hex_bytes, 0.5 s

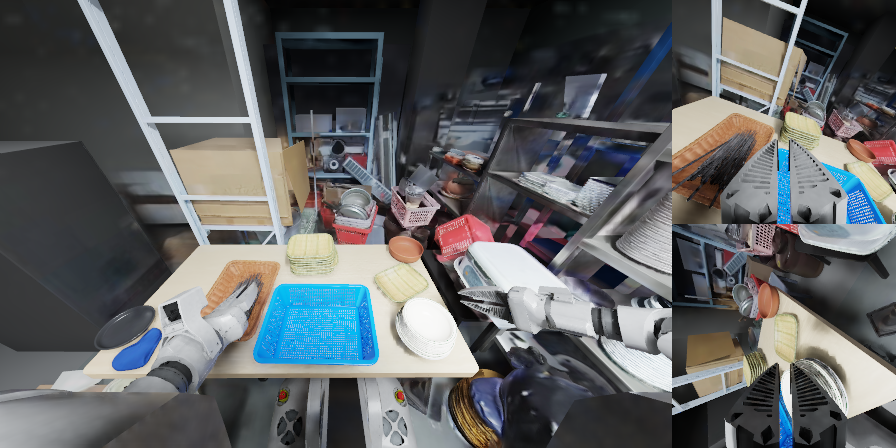R 400 504 362, -50 58 64, 29 81 -50, 19. L -234 423 327, 0 38 92, 94 -32 13, 18. Base. Camera 683, 0 55 84, 100 0 0

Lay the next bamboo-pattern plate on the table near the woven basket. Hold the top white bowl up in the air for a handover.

5358E66E576D891826DD8800800800800800800D9C8008007FB
